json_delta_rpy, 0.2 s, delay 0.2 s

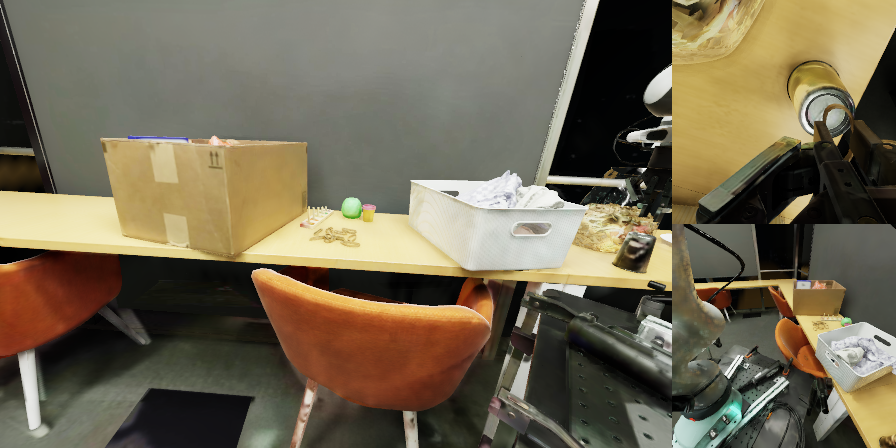R 198 -577 143, 0 2 -100, -87 50 1, 22. Camera 348 417 292, 63 -71 -31, -74 -68 5

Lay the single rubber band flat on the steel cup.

{"arm": {"position": {"x": -0.3, "y": 0.1, "z": -6.7}, "grip": 0.00}}
